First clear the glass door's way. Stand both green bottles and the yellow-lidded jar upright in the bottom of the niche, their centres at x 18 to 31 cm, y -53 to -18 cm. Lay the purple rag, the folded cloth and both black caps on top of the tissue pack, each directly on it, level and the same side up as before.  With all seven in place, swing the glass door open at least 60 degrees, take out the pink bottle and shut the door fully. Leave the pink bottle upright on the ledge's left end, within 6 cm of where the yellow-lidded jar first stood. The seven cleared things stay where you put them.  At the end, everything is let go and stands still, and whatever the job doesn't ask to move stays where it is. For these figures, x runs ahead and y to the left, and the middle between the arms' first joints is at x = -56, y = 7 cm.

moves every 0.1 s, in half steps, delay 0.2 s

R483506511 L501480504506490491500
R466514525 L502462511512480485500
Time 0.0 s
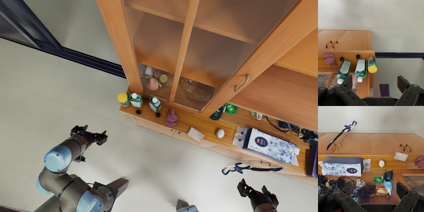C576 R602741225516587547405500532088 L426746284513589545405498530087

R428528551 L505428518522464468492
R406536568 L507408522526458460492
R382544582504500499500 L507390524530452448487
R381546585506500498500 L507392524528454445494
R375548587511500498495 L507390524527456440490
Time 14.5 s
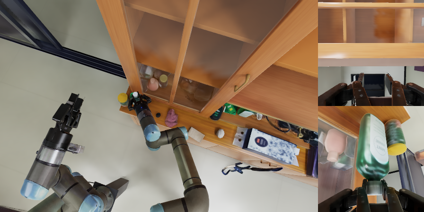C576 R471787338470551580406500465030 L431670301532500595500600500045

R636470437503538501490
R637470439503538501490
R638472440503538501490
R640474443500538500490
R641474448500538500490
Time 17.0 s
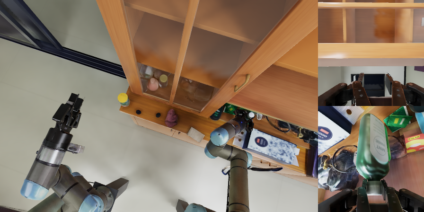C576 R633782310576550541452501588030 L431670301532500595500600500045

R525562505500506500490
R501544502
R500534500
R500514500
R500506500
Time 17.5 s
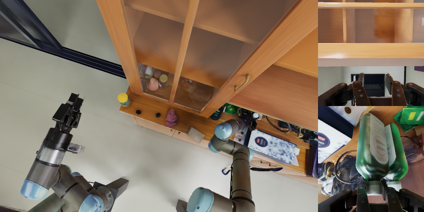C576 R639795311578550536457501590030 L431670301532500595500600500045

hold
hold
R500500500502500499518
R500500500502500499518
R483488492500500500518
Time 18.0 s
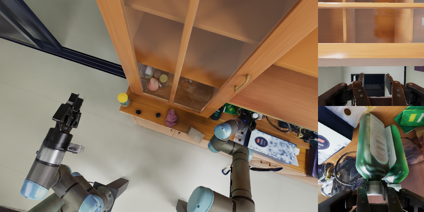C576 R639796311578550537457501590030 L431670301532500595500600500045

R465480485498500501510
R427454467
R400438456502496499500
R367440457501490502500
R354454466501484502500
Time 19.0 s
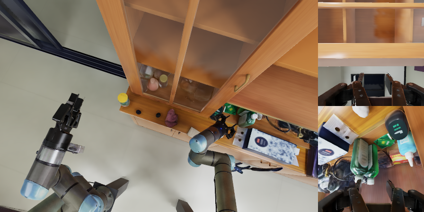C576 R594784302570552549442500582053 L431670301532500595500600500045

R339508508497466502500
R339510508497464502506
R340512509498464504500
R340512509498462504507
R341512511496462505500
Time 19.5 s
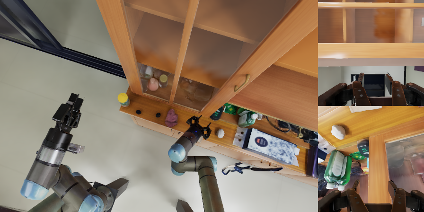C576 R558787304553555564423501563063 L431670301532500595500600500045

R338516511495460503507
R339518512494462502500
R338516513496462501507
R339516515496462501500
R339516515497462502507
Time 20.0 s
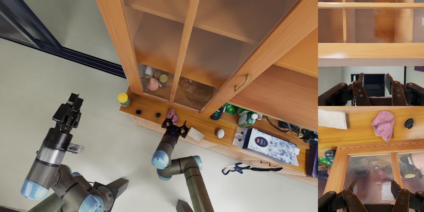C576 R526789306533558574409500540070 L431670301532500595500600500045

R341516516497462502500
R340516517496464501507
R340520517496464501500
R338520518496466501506
R341522518496466501500
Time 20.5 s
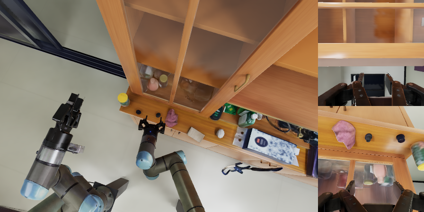C576 R486794310508561579400500510081 L431670301532500595500600500045

R341526526494466499505
R342530530494468499500
R373546548497474499500
R402558562497482499500
R453560566500492500500
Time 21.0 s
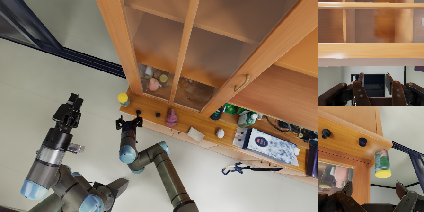C576 R451800316488564576401500485086 L431670301532500595500600500045

R477550559
R498528533
R501512516
hold
hold
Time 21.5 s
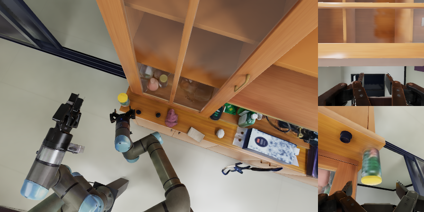C576 R445809326486564575402500481086 L431670301532500595500600500045

R499514520
R497530538
R495548564
R494556569
R492556571
R492554563
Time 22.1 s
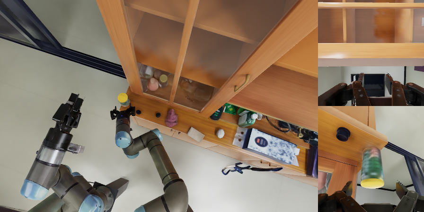C576 R444815333486564575402500481086 L431670301532500595500600500045

R494542548
R495532535
R497520521
R497514517
R500508507498498501460
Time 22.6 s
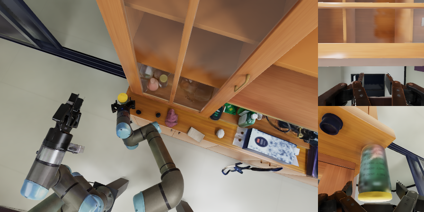C576 R442825345486564576402500481086 L431670301532500595500600500045

R499502503498498501460
R502500499500500500460
R500494500502500499460
R500494500502500499460
R500498500500500500460
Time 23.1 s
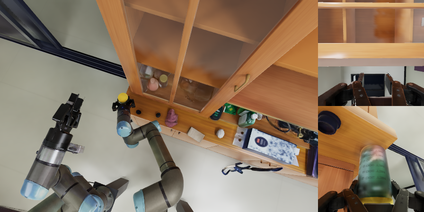C576 R443826346486564575402500481068 L431670301532500595500600500045

hold
hold
hold
hold
hold
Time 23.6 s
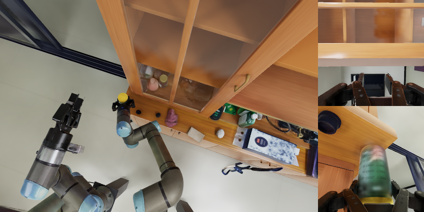C576 R442826346486564575402500481068 L431670301532500595500600500045

hold
R498480501
R497460502
R508426497
R520408491
R564410469500502500490
R596428457500506500490
R626450444500508500490
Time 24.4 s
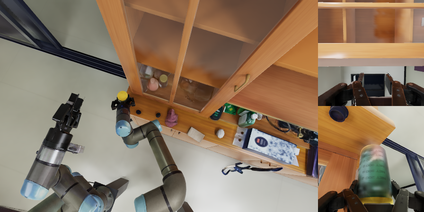C576 R446811344486564575402500481068 L431670301532500595500600500045

R629458444500506500490
R634470441500506500490
R632470442500506500490
R634474441500508500490
R634476441500506500490
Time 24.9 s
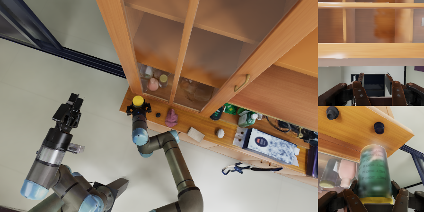C576 R472802333490564576401501486068 L431670301532500595500600500045

R634478441500508500490
R635480442501508502490
R636480444500508500490
R636482444500506500490
R634480445500506500490
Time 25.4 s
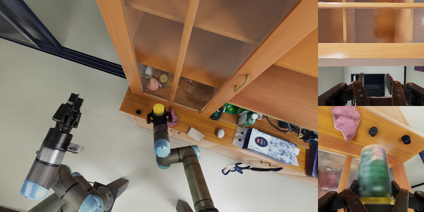C576 R506796318495564576400500493068 L431670301532500595500600500045

R636482444501508502490
R636482444500508500490
R636484444500508500490
R636484447500508500490
R638486447498508501490
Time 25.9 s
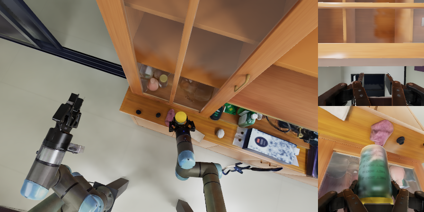C576 R534792307499564577400500498068 L431670301532500595500600500045

R639484449498508501490
R638486450500508500490
R637486453500508500490
R638486455500508500490
R642484460500510500490
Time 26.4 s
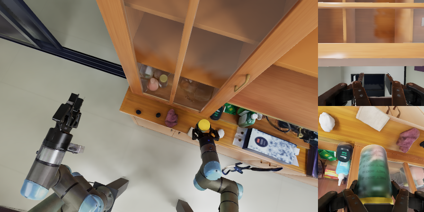C576 R568788294504564577400500505068 L431670301532500595500600500045

R643486461500510500490
R643488466500510500490
R646486469498510501490
R647484482500510500490
R649486488500510500490
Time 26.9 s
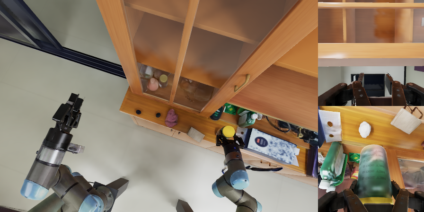C576 R600785286510564576401500513068 L431670301532500595500600500045

R648490501501510502490
R649492510501512502490
R646494527500512500490
R644498535498512501490
R643506551498512501490
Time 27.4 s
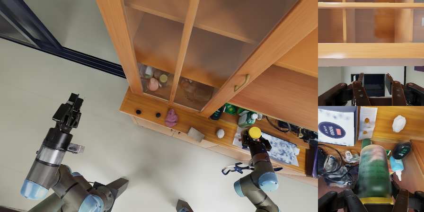C576 R633781286517564575402500521068 L431670301532500595500600500045

R640514560498512501490
R624538566500512500490
R614556565500510500490
R580598550501508502490
R556622537
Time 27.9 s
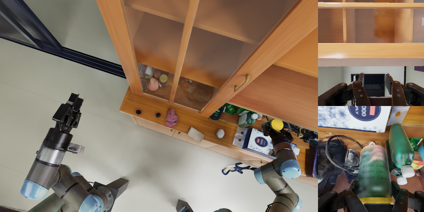C576 R661784297523564573404501529068 L431670301532500595500600500045

R522638514
R510634508
R500604500
R500582500
R499550498
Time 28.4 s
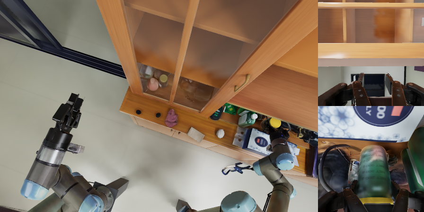C576 R670812303525564573405500532068 L431670301532500595500600500045

R499540498
R497520499
R498514501
R498506501
R500506500
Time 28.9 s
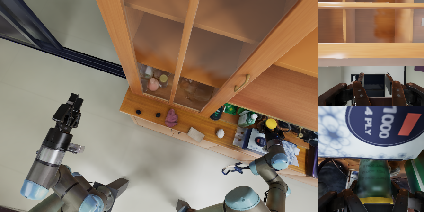C576 R670818303525564573405500532068 L431670301532500595500600500045

R500506500
R500506500
R498504501
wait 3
R500500500500502500515
R500500500500502500516
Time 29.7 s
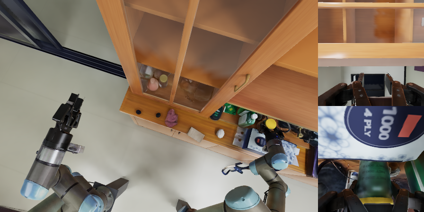C576 R670819303524564573405500532068 L431670301532500595500600500045

R496484483500502500515
R492472467498500501510
R473446439496496501500
R457432425494490502500
R410444435487476502500
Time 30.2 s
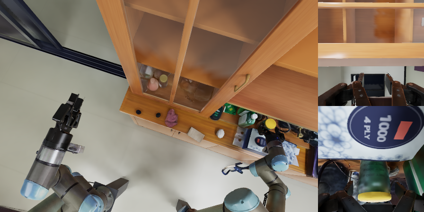C576 R669816300524565572405500532083 L431670301532500595500600500045

R379466457479466505500
R348494479469454504500
R342502488466450504500
R338510496463444499500
R339510498463442496500
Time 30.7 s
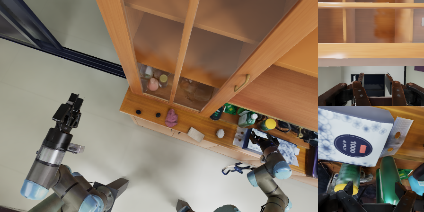C576 R642809289503578563400500505083 L431670301532500595500600500045

R342510498463440491500
R342512498462440490500
R342512498463440484500
R343512500464440483500
R345512499467442479500
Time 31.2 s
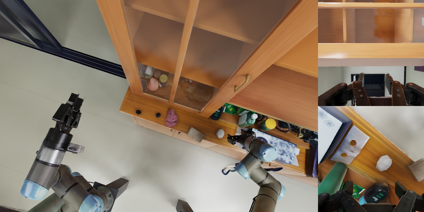C576 R606812288485593534408500460083 L431670301532500595500600500045

R346514501468442478500
R347522499473444475495
R349526501476446475495
R382548500484460480495
R413566501487472485500
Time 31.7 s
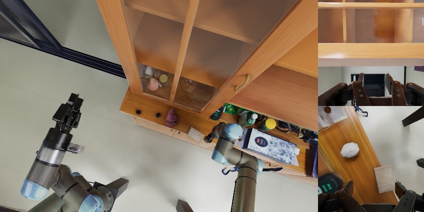C576 R571816288494600506435500424078 L431670301532500595500600500045

R466576499494488492500
R487572499498494497500
R505544497
R501520497
hold
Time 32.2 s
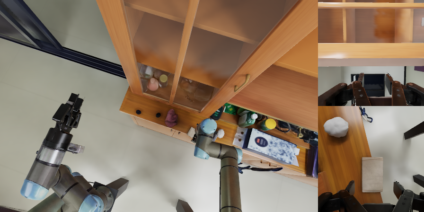C576 R560829289500600500445500416078 L431670301532500595500600500045

hold
R504530499
R506558501500498500500
R507578503
R503572501
R502554499
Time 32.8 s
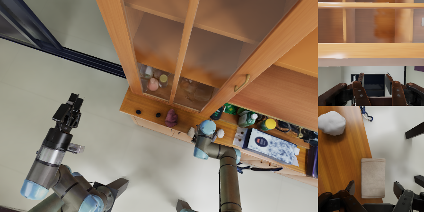C576 R561838289500600500446500416078 L431670301532500595500600500045

R502538499
R502522499
R500516500
R500508500500500500460
R500502500500500500460
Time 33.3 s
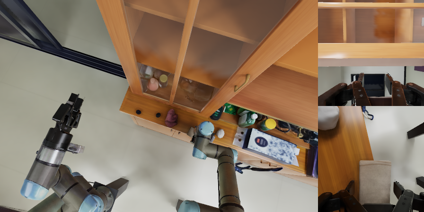C576 R561847289500600500446500416078 L431670301532500595500600500045

R500498500500500500460
R500498500500500500460
R500500500500500500460
R500498500500500500460
R500498500500500500460
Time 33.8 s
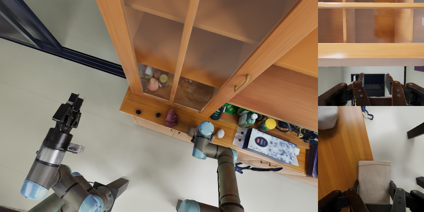C576 R561847289500600500446500416058 L431670301532500595500600500045

R500480500
R498462501
R504422502500504500490
R510400500500506500490
R551400497500520500490
